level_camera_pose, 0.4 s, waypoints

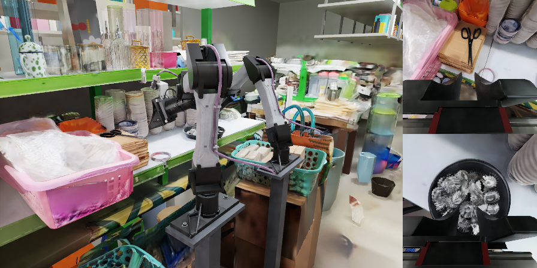R 31 382 1375, -68 72 13, 20 1 98, 45. L -181 260 967, -87 39 30, 34 2 94, 32. Camera 434, 0 29 96, 100 0 0
R508595594432572513520501598045 L455565492413539530534502594032

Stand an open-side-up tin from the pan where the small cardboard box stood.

R508595594432572513520501598037
